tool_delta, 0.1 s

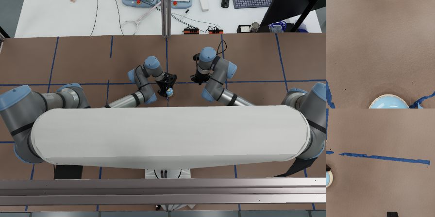R 199 1376 732, -1 100 0, 99 1 10, 0. L 11 1519 744, 31 94 -15, -43 0 -90, 62. Camera 1537, -1 92 38, 100 2 0

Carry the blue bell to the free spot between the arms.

R500500500500500500501 L499500505500500500466
